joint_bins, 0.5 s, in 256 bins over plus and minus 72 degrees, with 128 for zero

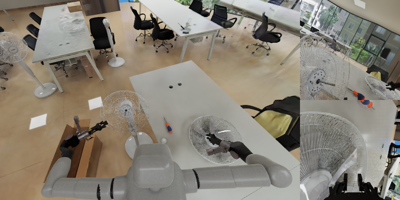R joints 16 113 -73 -100 -14 -26 -26, 327 -483 138, 73 33 -60, 56 21 80, 22. L joints -40 79 61 -73 -98 5 -69, 465 334 282, 49 -87 0, -76 -43 48, 22. Camera -107 5 1189, 65 -3 -76, -9 -100 -3

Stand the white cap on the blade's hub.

124 114 157 99 168 166 179 80 128 128 128 128 128 128 128 86
